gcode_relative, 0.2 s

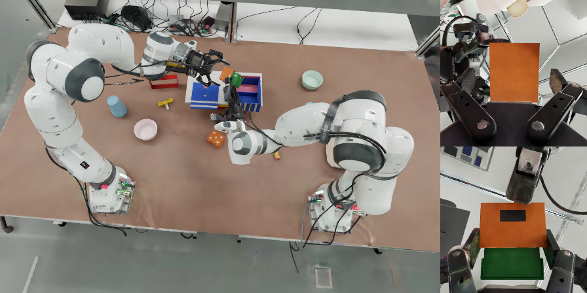R 381 -7 348, 92 20 33, -39 34 86, 66. L 405 15 354, -35 -93 -14, 79 -37 48, 85. Camera -292 -4 1190, 40 2 -92, 8 -100 2

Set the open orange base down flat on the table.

T1 G91 G1 X-12.1 Y1.3 Z-5.6 A-1.3 B0.7 C-0.1 S25.6
T2 G91 G1 X8.6 Y22.5 Z3.8 A0.0 B0.0 C0.0 S85.0
